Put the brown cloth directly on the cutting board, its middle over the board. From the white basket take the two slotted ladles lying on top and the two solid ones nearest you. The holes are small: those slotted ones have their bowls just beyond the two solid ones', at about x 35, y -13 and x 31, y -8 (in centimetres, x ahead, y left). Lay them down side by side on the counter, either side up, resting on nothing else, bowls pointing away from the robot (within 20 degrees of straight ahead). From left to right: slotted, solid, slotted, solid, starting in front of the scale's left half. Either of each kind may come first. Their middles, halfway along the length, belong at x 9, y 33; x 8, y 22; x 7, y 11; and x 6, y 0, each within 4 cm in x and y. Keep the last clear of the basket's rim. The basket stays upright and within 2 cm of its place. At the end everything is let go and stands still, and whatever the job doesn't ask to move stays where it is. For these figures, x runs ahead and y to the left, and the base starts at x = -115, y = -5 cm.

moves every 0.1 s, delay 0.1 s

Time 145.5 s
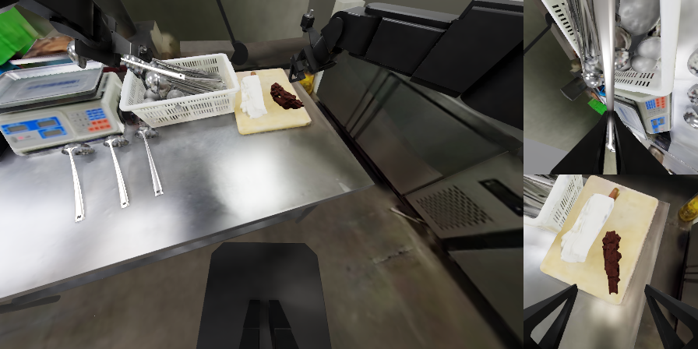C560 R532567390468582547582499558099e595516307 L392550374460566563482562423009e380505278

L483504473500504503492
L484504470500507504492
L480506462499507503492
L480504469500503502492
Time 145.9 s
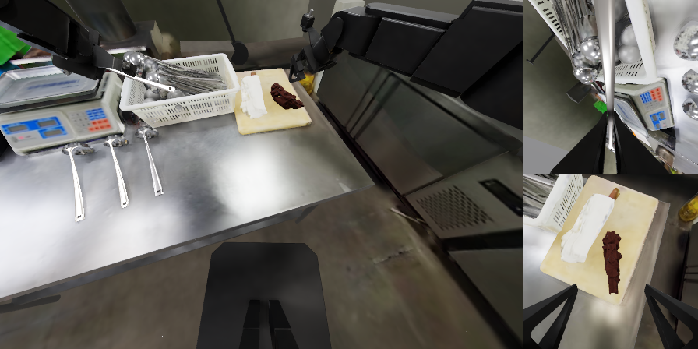C560 R532567390468582547582499558099e595516307 L386552365462565566472560425009e374505267

L484503472500504502492
L485503470500507503492
L480505462500507503492
L480502470501503502492
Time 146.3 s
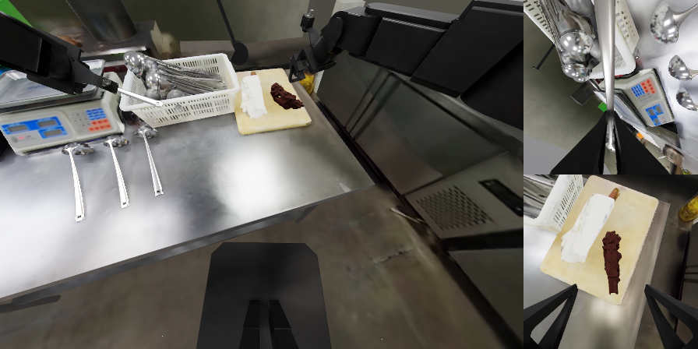C560 R532567390468582547582499558099e595516307 L379554355465564569464558427009e369506255

L485502472500504502492
L486501471501506503492
L482503464501506503492
L480503469500503502492
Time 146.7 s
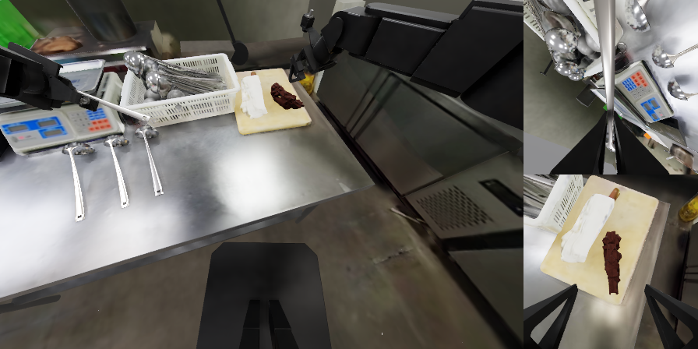C560 R532567390468582547582499558099e595516307 L372556345468562571456557431009e365506243

L483505472500504501492
L485505474501507503492
L479509465500506503492
L479510469499502502492
